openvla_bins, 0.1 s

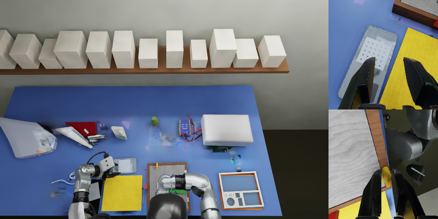R -29 455 953, -12 69 72, -17 70 -70, 11. L -223 284 1004, 67 14 73, 37 79 -49, 37. Camera 1095, -1 -46 -89

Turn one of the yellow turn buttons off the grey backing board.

128 128 128 135 114 115 18 128 128 128 129 128 128 112
